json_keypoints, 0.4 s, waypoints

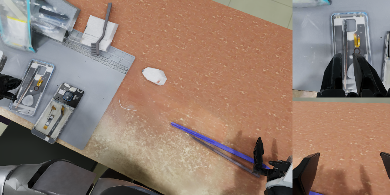R 297 -206 89, 90 27 -35, 27 -96 -4, 81. L 123 461 73, 54 7 -84, 15 -99 1, 14. Camera 65 27 731, 27 15 -95, 49 -87 0
{"right": {"points": [190.0, -237.8, 131.3, 283.7, -156.8, 91.1, 311.3, -254.3, 86.6]}, "left": {"points": [58.0, 452.2, 173.6, 125.7, 444.5, 73.4, 120.5, 477.8, 73.0]}}

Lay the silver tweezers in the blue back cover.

{"left": {"points": [60.0, 452.5, 176.9, 128.5, 445.2, 77.3, 123.5, 477.6, 76.9]}}
